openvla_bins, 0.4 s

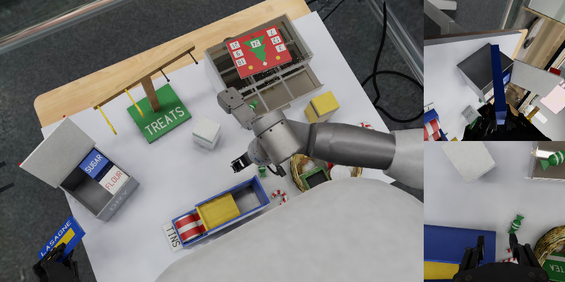R 77 44 930, -12 20 97, 83 -51 20, 38. L -284 212 808, -6 -57 82, -60 -63 -49, 12. Camera 1012, 0 -27 -96

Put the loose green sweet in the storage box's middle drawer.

145 127 135 123 147 166 134 128 128 128 128 128 128 0
